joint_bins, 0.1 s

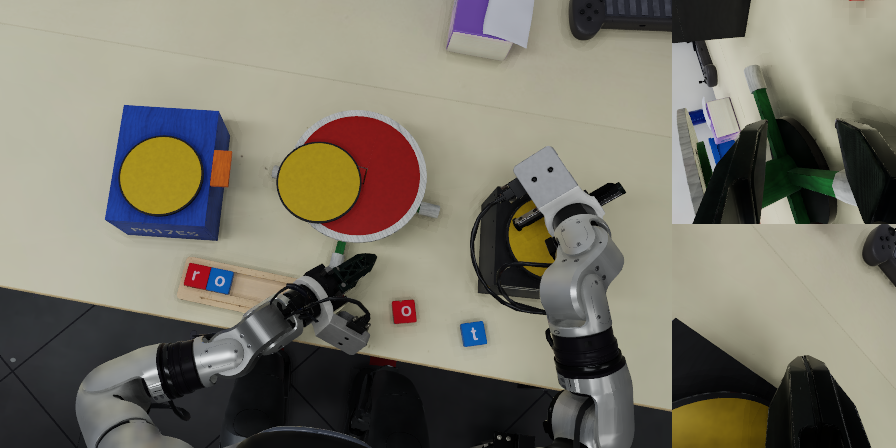R joints -49 -52 21 5 2 56 37, 416 -241 113, 73 5 -68, 52 -69 51, 0. L joints -27 38 -56 -26 56 22 -28, 275 -16 39, 62 -62 -48, -33 34 -88, 39. Camera 134 -1 846, 24 4 -97, 16 -99 0

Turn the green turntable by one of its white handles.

128 128 128 128 128 128 128 0 134 136 133 124 126 128 132 121
